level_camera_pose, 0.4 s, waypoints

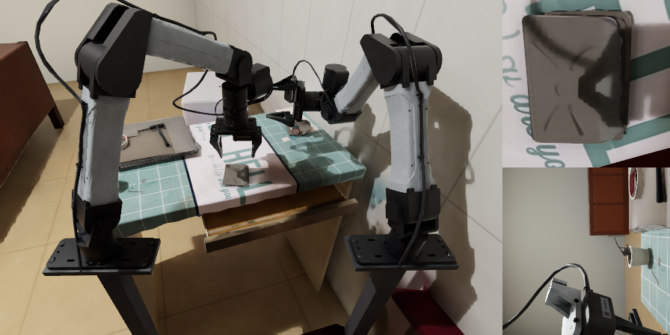R 61 349 755, -100 0 -2, 0 100 -2, 85. L -35 431 616, 0 100 7, 100 -1 1, 82. Camera 521, 0 62 79, 100 -1 0
R515587439400500498500600498085 L491608404500600507600499501082

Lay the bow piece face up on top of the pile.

R515587439400500498500600498086 L491595406498598520600501503082
